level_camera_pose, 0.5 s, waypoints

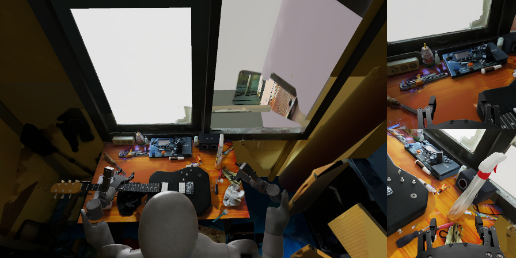R 231 957 585, -59 36 72, 63 -35 69, 63. L -378 955 566, 26 28 92, 96 -1 -27, 70. Camera 1165, 0 73 69, 100 0 0
R558739396441536572563465569063 L406739392526528592596499473070

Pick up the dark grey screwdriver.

R551747395431563537498448585053
